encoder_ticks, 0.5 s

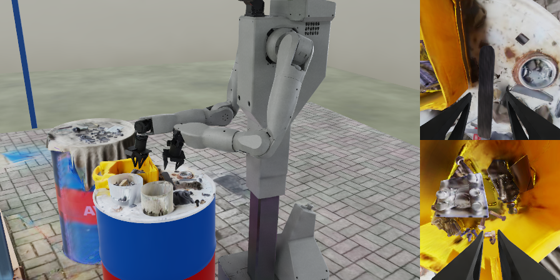R joints -18 -1 6 72 74 -48 72, 638 -174 74, 19 2 -98, 72 -69 12, 23. L joints 23 17 -58 -87 -35 45 56, 486 -94 75, 19 -27 -94, -98 1 -20, 56. Torso joints -30. Base. Camera 884 1726 900, -30 -89 -34, -95 32 0
1848,2033,2122,2864,2892,1505,2872,23,2314,2244,1386,1063,1645,2562,2684,56,-30,0,0,2048

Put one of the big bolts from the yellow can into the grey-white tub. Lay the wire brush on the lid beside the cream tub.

1848,2035,2129,2864,2885,1505,2873,23,2311,2239,1393,1064,1635,2559,2689,57,-30,0,0,2048
